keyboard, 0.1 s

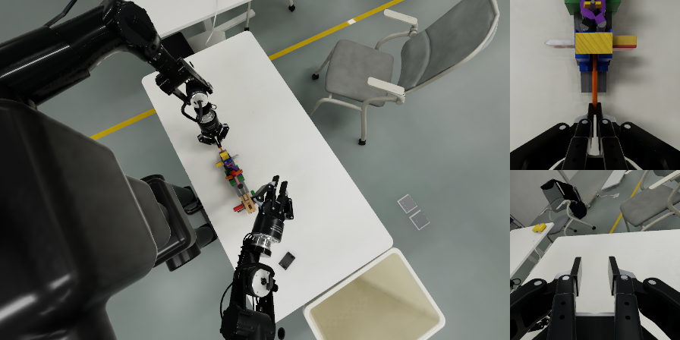R 70 573 102, 28 29 92, 74 54 -40, 31. L -152 806 304, 13 95 -30, -90 -1 -44, 6. Camera 846, 0 97 23, 100 0 0

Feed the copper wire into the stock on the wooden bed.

L> d1 s1 x6
